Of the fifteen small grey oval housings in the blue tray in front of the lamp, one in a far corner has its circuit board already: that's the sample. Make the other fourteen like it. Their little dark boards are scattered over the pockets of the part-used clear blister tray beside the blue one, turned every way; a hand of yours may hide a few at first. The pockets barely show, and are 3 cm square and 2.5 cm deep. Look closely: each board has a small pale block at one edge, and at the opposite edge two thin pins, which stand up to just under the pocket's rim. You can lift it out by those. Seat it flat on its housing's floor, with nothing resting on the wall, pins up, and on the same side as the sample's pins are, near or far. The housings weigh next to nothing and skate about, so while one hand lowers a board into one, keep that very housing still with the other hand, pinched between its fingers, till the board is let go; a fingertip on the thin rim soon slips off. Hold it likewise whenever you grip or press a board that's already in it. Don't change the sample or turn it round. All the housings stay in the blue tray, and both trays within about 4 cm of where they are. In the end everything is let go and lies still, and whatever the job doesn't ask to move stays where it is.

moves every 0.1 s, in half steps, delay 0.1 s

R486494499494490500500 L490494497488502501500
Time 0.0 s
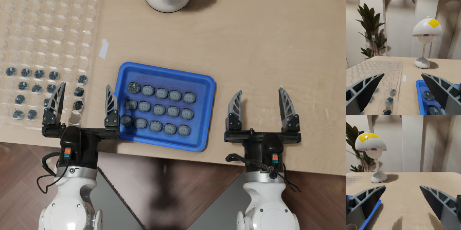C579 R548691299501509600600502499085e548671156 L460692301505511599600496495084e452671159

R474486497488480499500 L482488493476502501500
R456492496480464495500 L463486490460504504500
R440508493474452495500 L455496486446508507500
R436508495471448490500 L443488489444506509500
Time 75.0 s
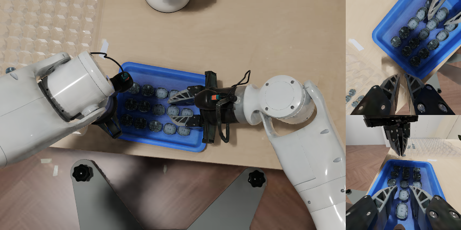C579 R502709292418557505506500600033e576655214 L464707292500600505544504410006e418599242

L389498520494574534500e535444510
L425498514499544522500
L472500507500518508500
L494500500
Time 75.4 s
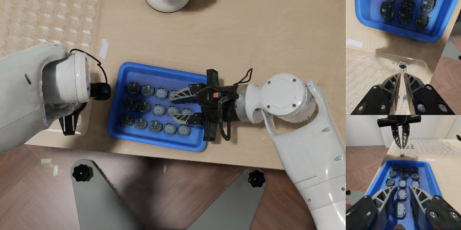C579 R502709292418557505506500600033e575655214 L448707295485599505506506400006e423591243

hold
hold
hold
L502506498
L502512498
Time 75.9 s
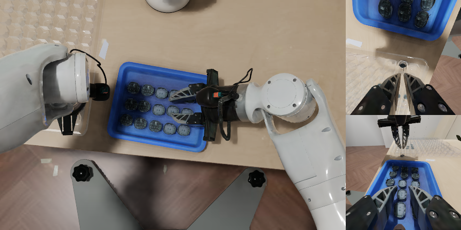C579 R502708292418557505506500600033e575655214 L449707295485599505506506400006e423591244

L502512498
L502512500
L502514502
L502510502
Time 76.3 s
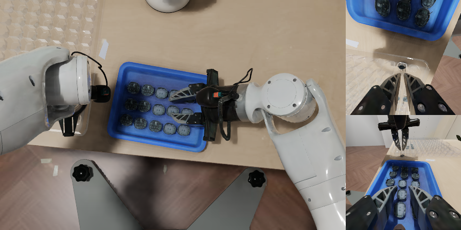C579 R502708292418557505506500600033e575655215 L448710295485599505506506400006e424593244

L502510500
L502512502
L502512500
L502506500
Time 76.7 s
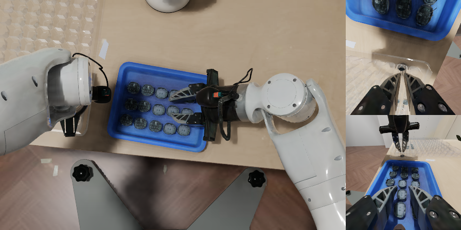C579 R502708292418557505506500600033e575655215 L448712295485599505506506400006e424594244

hold
hold
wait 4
L500500500500498500494
L500500500500498500494
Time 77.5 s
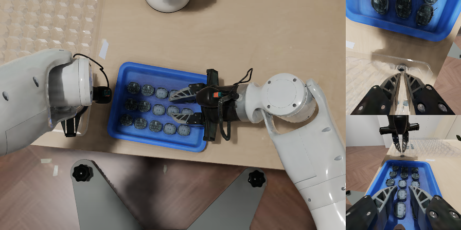C579 R502708292418557505506500600033e575655215 L449712295486599505506506400000e424595244

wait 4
L502500500
L502500500500510500500
L500500502500522498500
L498498500500530500500
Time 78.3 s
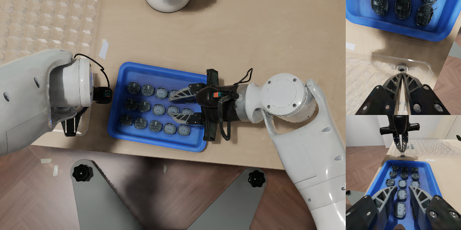C579 R502708292418557505506500600033e575655215 L449712295486599507499506400000e425594244

L498498500500534500500
L498500500498538500500
L498500500498538502500
L498498500500538502500
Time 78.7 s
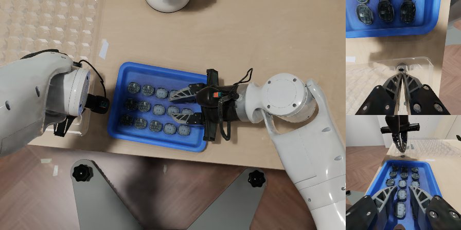C579 R502708292418557505506500600033e575655215 L449712296489599510472507404000e425591244

L498498500500538500500
L498500500500536500500
L498500502500536500500
L500502500498532500500e492500496
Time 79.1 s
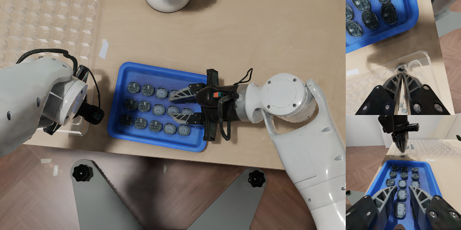C579 R502708292418557505506500600033e575655215 L449712297492599513444507418000e425590244

L498500500500528502500e492502496
L498502498500514500500
hold
hold
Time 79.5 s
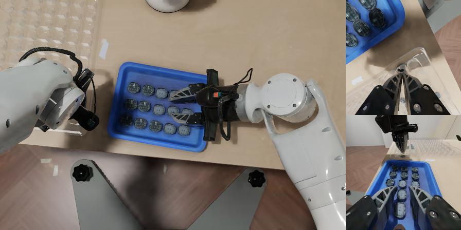C579 R502708292418557505506500600033e574654216 L450712297493599514436507423000e424589243

hold
R500500502502484494500 L498492500
R498500506501470490500 L498484500
R499498512502482492500 L500480500
R502500508 L500480498
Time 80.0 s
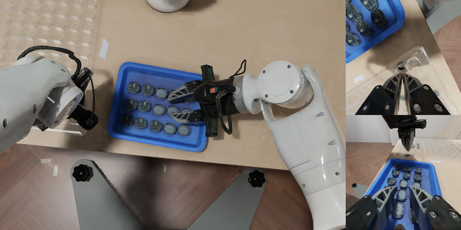C579 R502708293420560495493499600033e572651221 L449710297493599514436507423000e423588243

R504504500 L500488498498488498514
R504504500 L500494496496476496513
R504504500 L500498498494458494509
R504504500e510490505 L502498498491446490500
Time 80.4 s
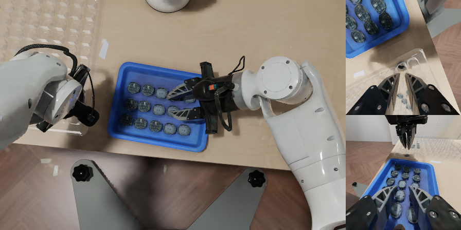C579 R502708293421561495493500600033e571650222 L449708296494599510452505413012e422588242

R502502500e510488505 L502498498491438488500
R504502500 L502498498493432488500
L504498498495432486500e465532486
L504498498497432484500e457536482
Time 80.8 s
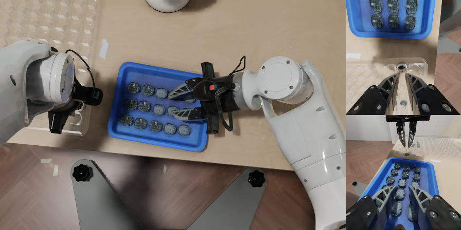C579 R503708293421561495493500600033e572649222 L450708295499600503499503400012e418593241

L506500498499436484500
L504500498499442486500
L506500494499454488500
L504500496502468492500
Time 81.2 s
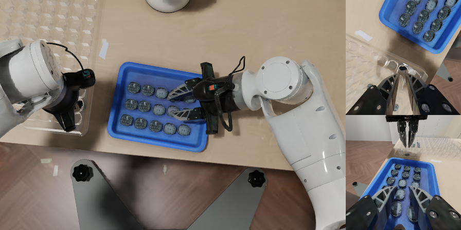C579 R502708293421561495493500600033e572649223 L450708295508600504542501409012e411598238

L504500496500486496500
Re506492506 L504500496
Re506492506
hold
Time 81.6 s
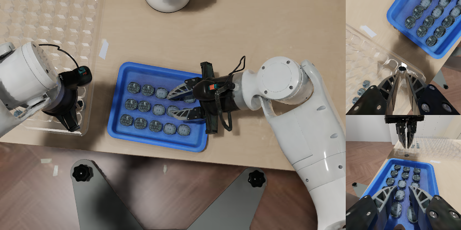C579 R502708293421561495494500600033e573648223 L450708295509599505547500412012e409599236

hold
hold
hold
hold
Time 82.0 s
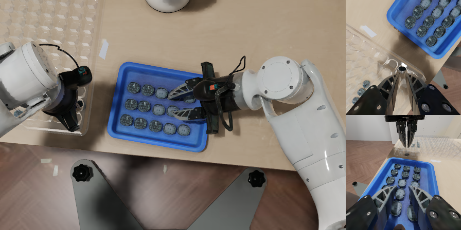C579 R502708293421561495493500600033e573648223 L450708295509599505547500412012e409599236

hold
hold
hold
R494502500 L500504500500498500500
R488504499 L500506500500496500500
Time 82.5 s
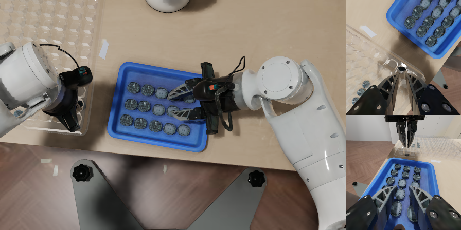C579 R502708293421561495494500600033e573648223 L451708294509599505547500412012e409600236

R484506497 L500508502500494500500
R486508497 L500508502
R488508497 L498508500502496500500
R490510497 L498508502
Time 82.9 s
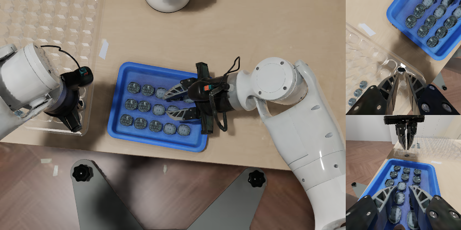C579 R499709293421561495493499600033e572648223 L451709295509599505550500413012e410600237

R488512497 L498508498e510490507
R488514497 L498508500e513488509
R488512497 L494506504
R492512496 L496510504
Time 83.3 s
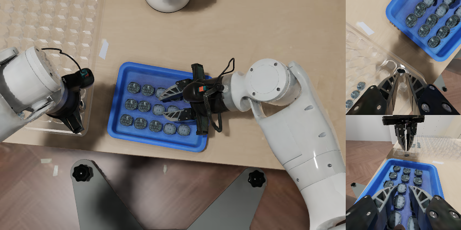C579 R497711293421561495494499600033e570649224 L451711294509599505551500414012e411600237

R494512496 L498514502
R498510498e496494508 L498510500
R498506498e498492506 L498504500
R504502500
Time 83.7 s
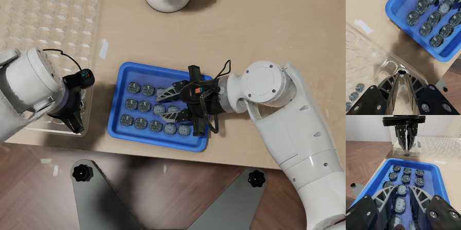C579 R496712292421561495493500600033e569649224 L451713294509599505551500414012e411601238

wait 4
L498500500
hold
hold
hold
L498500500498500500495
L498500500498500500495
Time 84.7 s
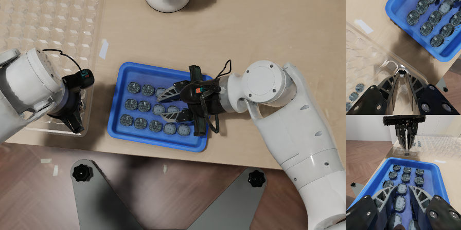C579 R497712292421561495493500600033e570648224 L450713294509599505551500414009e411601238

hold
hold
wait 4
L500484500
L500470500
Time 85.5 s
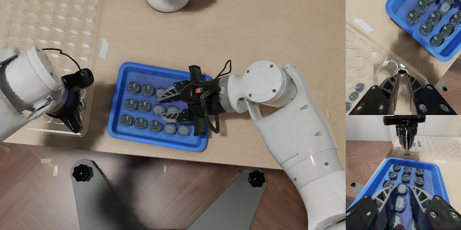C579 R497712292421561495493500600033e570648224 L451712294509599505551499414008e411599238

L498454500
L498446500
L500466502
L500490500
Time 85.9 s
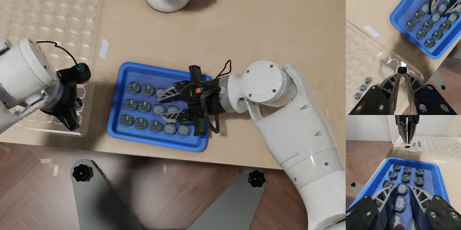C579 R497712292421561495493500600033e570648224 L451703295509599505551500414008e410596236

hold
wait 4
R500506500 L514496499502488500500
R500512500 L528490499502476498500
R498514500 L556494493504462494500
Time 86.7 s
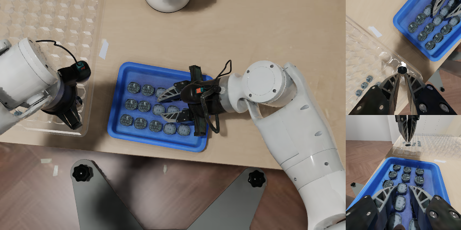C579 R497713292421561495493500600033e569648224 L453702294509599507558500419008e409597236

R498512500 L570500494506448492500
R498506500 L585504485503442490500e519520515
L588504489506438492500e533506524
L590504491506438496500
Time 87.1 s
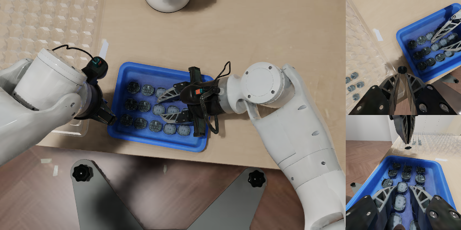C579 R496715292421561495494500600033e568648225 L467702294510598516587499452008e411602238

L591504487506442496500
L585506487506458498500
L581508488504472498500
L564508493500488498500
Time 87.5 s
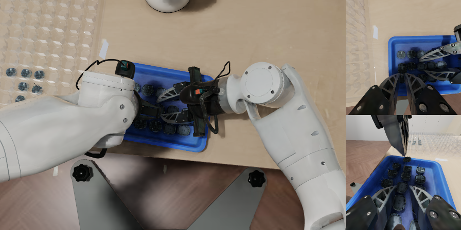C579 R496715292421561495493500600033e568648225 L485704292505597522599499485008e420605243

L544508496e529524510
R500502500498498500489 L520504501e512518503
R500502500498498500489 L512504497
R502498502500500500494 L504500502
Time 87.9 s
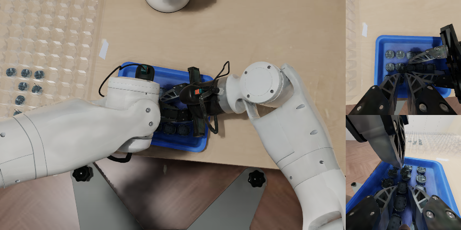C579 R496715292421561494493500600026e568648225 L490705291505598521599498485008e424607245

hold
hold
hold
R498500500500500500506
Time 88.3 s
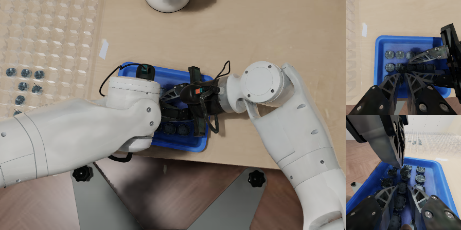C579 R497715292421561494493500600026e568648225 L490705291505598522599498485008e425608245

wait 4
L504502498500498500500
L510504497
L514506497500496500500
L514506497
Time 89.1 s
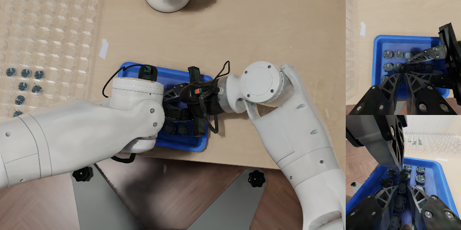C579 R496715292421561494493500600026e568648225 L492705291505598522599498487008e426608245

L508502498
L508504498502498500500
L510506499502496500500
L514510495
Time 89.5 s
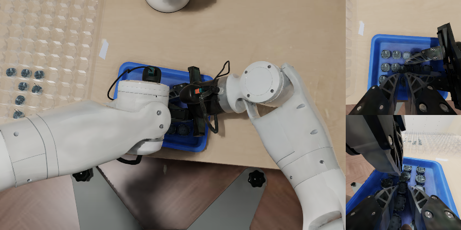C579 R496715292421561494493500600026e568648225 L494706290504597522599498488008e428609246

L510508499500496500500
L506510500
L506512500
L504514500
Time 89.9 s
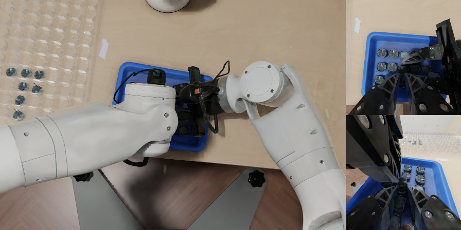C579 R496715292421561494493500600026e568648225 L496708290504597522600499490008e430610246

L502514500
L500514500
L500510500
L500508500
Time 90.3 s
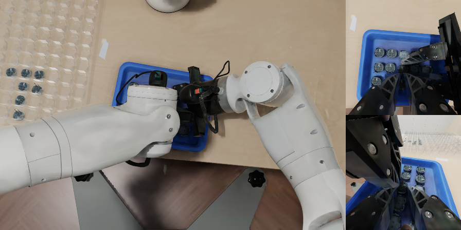C579 R496715292421561494493500600026e568648225 L496711290504597522600499490008e431612247

L500504502
hold
L504502500
L508502500
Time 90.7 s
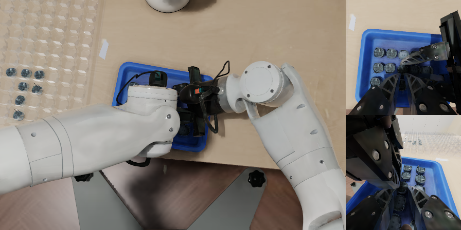C579 R496715292421561494493500600026e568648225 L496711290504597522600499490008e431612247

L504502500
L502502500
L500502500
L500504500
hold
hold
L500500500
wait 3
L500500500500500500506
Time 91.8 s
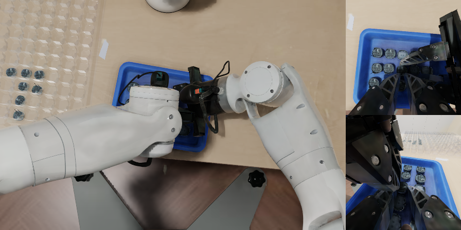C579 R496715292421561494493500600026e568648225 L497712290504597522600499490008e432612247

L500500500500500500506
hold
hold
hold
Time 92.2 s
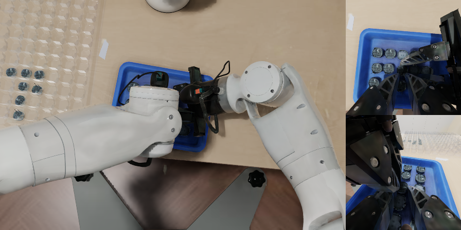C579 R497715292421561494493500600026e568648225 L496712290504597522600499490012e431612247

hold
L500490500
L500480500
L494472502
R504502500 L486470505
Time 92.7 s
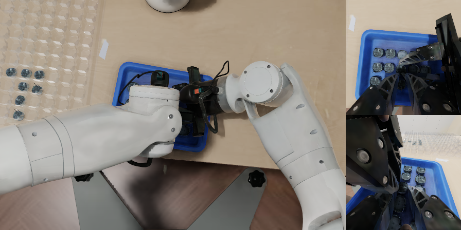C579 R496715292421561494493500600026e568648225 L496709290504597522599498490013e430611246

R504502500500500500514 L468476510500498502500
R504502500500500500507 L457484514500496502500
R506490504 L427492524500492500500
R508478508 L405500529500490500500
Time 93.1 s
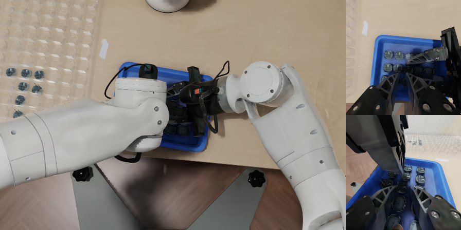C579 R496714292421561494493500600033e569648225 L488705293504597522600498493013e424609244

R512466507 L386502536500488502500e438508469
R518462503 L384502538498488502500e442512467
R523476519500506498500 L382502538498486502500
R522492535502512494500 L382502538500486502500
